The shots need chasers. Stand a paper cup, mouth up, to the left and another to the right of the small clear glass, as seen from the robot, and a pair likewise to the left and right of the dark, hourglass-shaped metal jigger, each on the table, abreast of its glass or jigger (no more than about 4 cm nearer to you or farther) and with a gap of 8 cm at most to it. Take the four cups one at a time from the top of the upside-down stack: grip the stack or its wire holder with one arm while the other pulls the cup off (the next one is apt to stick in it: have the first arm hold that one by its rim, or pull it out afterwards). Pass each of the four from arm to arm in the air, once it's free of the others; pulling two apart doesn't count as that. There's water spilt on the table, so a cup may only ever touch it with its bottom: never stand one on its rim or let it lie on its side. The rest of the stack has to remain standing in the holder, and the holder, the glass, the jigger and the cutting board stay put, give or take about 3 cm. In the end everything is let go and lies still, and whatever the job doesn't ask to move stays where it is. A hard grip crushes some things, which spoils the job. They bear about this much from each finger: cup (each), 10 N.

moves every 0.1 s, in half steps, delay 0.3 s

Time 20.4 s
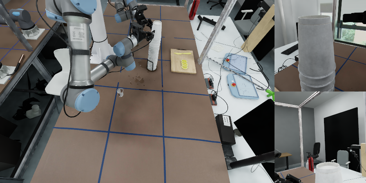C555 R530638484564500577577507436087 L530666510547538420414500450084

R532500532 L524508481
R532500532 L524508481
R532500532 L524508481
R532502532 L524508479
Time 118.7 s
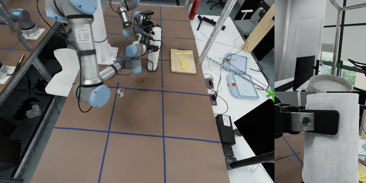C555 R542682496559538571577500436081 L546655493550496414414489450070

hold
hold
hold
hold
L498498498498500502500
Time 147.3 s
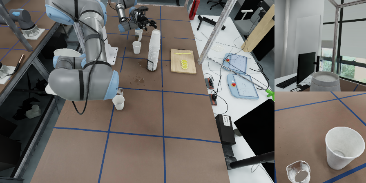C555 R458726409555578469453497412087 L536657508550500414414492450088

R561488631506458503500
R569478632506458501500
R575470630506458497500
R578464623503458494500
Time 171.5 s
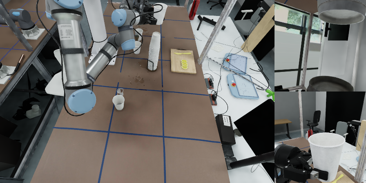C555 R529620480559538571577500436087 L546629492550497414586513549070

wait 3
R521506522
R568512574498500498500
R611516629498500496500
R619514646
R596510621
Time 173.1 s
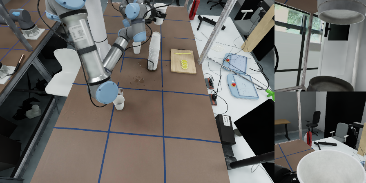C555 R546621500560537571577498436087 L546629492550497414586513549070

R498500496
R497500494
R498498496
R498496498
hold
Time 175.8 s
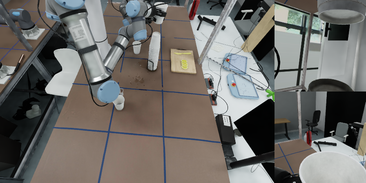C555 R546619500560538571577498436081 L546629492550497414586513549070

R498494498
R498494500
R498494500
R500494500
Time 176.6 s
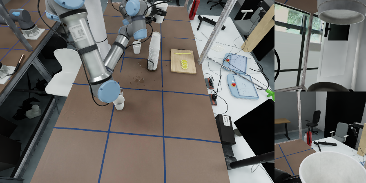C555 R546617500560538571577498436081 L546629492550497414586513549070

R498496500
R498494500
R500494498
R500496498
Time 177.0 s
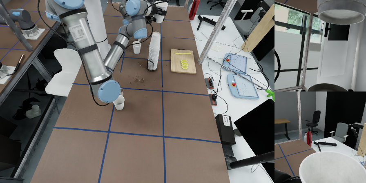C555 R546617500560538571577498436081 L546629492550497414586513549070

R500494498
R500494500
R500496500
R500494500
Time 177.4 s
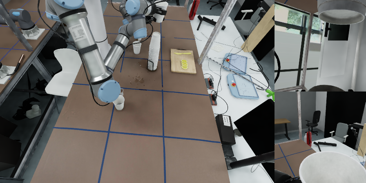C555 R546616500560538571577498436081 L546629492550497414586513549070

R498494500
R498494500
R498494500
R500494500
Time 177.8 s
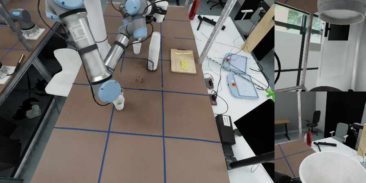C555 R546615500560538571577498436081 L546629492550497414586513549070

R500496500
hold
hold
hold
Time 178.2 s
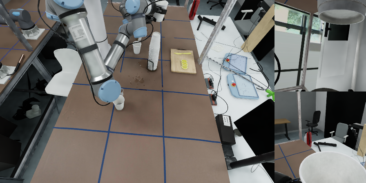C555 R546615500560538571577498436081 L546629492550497414586513549070

hold
L500500502500500500518
L499500504500500500518
L499500504500500500518
L499500504500500500518
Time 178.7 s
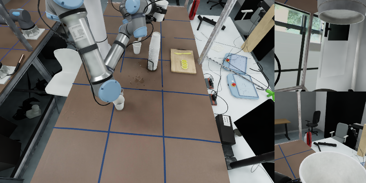C555 R546615500560538571577498436081 L546629492550497414586513549070

L499500504500500500512
hold
hold
hold
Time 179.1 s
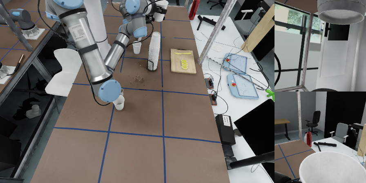C555 R546614500560538571577498436081 L546629492550497414586513549088

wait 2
L490512515
L467536555
L435562605
L408578651
L399578670
L408562653
L435540611
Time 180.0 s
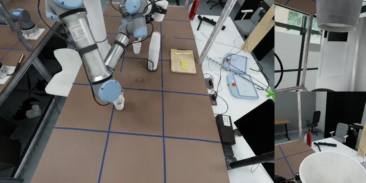C555 R546615500560538571577498436081 L543633499550497414586513550088

L458522570
L478510537
L488504518
L495500507
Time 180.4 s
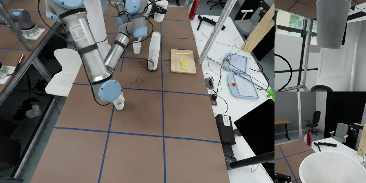C555 R546615500560538571577498436081 L532641517550497414586513550088

hold
hold
hold
hold
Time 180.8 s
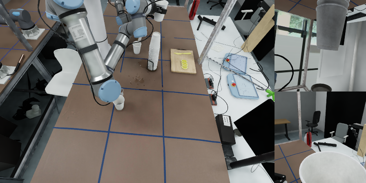C555 R546615500560538571577498436081 L530642520550497414586513550088

hold
R506504497500504502500
R525520487503516508500
R551544471504534518500
R578574448506556528500
R601606421507578535500
R613632391505598538500
R613652361503612536500
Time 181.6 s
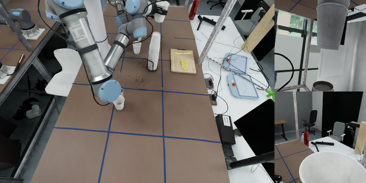C555 R548616499563539567573501432081 L530642520550497414586513549088

R604660334500622528500
R583656312494626519500
R559640301489622505500
R537618302483614494500
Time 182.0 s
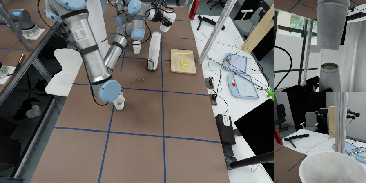C555 R562631487577549542541512410081 L530642520550497413586513549088

R517590312478602483500
R501562335475588475500
R491538362472570473500
R487520395474554473500
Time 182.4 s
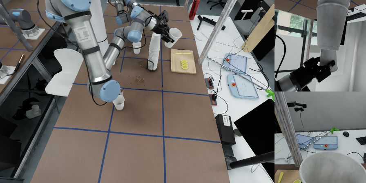C555 R571648464584554497491509401081 L530642520550497414586513549088

R489508427481536478500
R492504455486522486500
R495502476493512491500
R497502488496506497500
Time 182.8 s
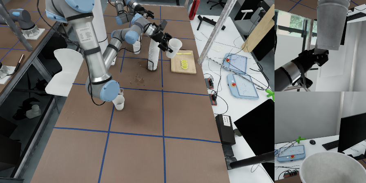C555 R570654446583543465460502408081 L530642520550497414586513549088

R499502494
hold
hold
hold
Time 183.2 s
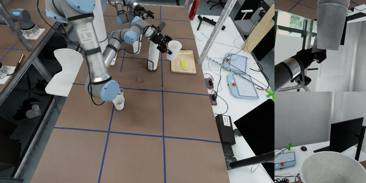C555 R569654442582537457454500411081 L530642520550497414586513549088

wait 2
R496508502
R485528506502502502500
R467558510502504504500
R445596515503508506500
R422630518503510510500
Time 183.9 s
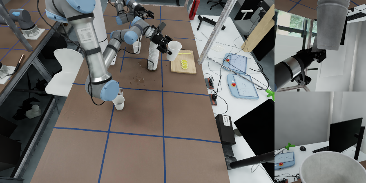C555 R569655442582537456453500412081 L530642520550497414586513549088

R396662521503512510500
R370684523503514510500
R344700522501514510500
R373654516501510508500
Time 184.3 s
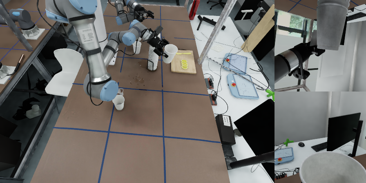C555 R564665444580540455451500413081 L530642520550497414586513549088

R356656512499508506500
R342656508497506504500
R317664503496504501500
R296666498
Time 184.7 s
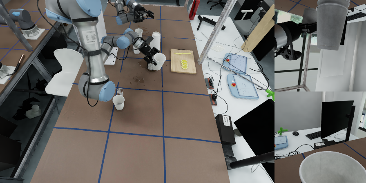C555 R548687446575544451446499416081 L530642520550497414586513549088

R338624496
R336614493496498497500
R335602489495494495500
R327598486495490493500
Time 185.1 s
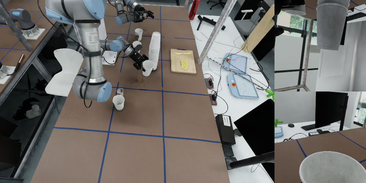C555 R527706447574544449444497417081 L530642520550497414586513549088

R322590482497486490500
R330578481499484490500
R346564481501482492500
R371550482501482492500
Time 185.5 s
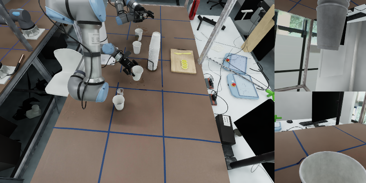C555 R507719446575542449445497416081 L530642520550497414586513549088

R395538485501484494500
R426526487501488496500
R453516492502492498500
R473508495
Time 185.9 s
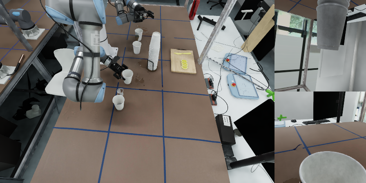C555 R488728444580538454451499413081 L530642520550497414586513549088

R487504496
R494502497
hold
hold
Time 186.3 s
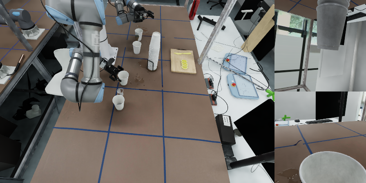C555 R481730444583538458455500411081 L530642520550497414586513549088

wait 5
R502504504
R505510505
R507514507
R507516507
R507514507
R505514505
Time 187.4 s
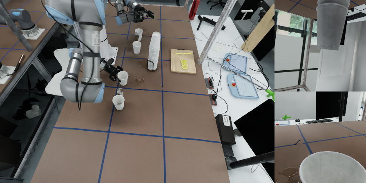C555 R480731443583538458455500411081 L530642520550497414586513549088

R504514503
R502514502
R502514500
R502514500
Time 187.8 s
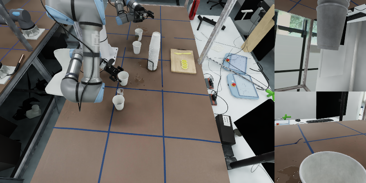C555 R481733444583538458455500411081 L530642520550497414586513549088

R502512500
R502510500
R502510502
R502508502
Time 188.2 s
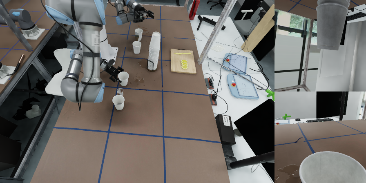C555 R481734444583538458455500411081 L530642520550497414586513549088

R500508502
R500506500
R500508500
R502508500
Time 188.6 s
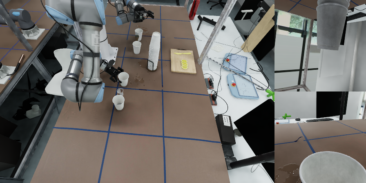C555 R481735444583538458455500411081 L530642520550497414586513549088

R502508500
R502506500
R502506500
R500508502
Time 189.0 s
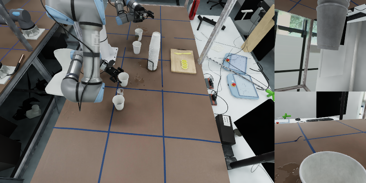C555 R481736444583538458455500411081 L530642520550497414586513549088

R500506502
R500506502500500500506
R500506500500500500506
R502504500500500500506
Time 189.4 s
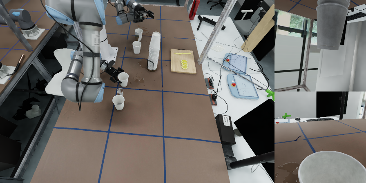C555 R481737444583538458455500411081 L530642520550497414586513549088

R502504500500500500506
hold
hold
hold
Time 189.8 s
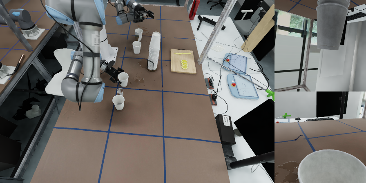C555 R481737444583538458455500411085 L530642520550497414586513549088

hold
R468480518505508505500
R395428548517526522500
R326372560527542539500
R339382553525538535500
R346380538523538535500
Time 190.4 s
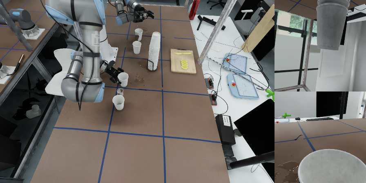C555 R480737445582539458454500411087 L530642520550497414586513549088

R396416519513526525500
R433444509508516517500
R462468503505510509500
R480484501503504506500
